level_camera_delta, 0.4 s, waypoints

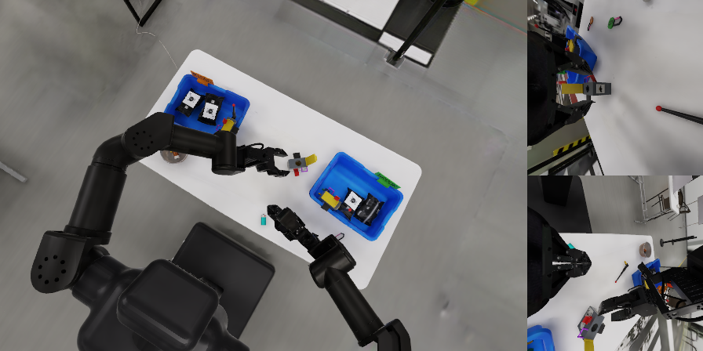R 24 1031 53, -51 70 49, 70 0 72, 0. L 85 1061 235, 64 77 7, -11 0 99, 63. Camera 1152, 0 98 17, 100 0 0

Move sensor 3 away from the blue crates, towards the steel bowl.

R500500500 L512537506500499500499
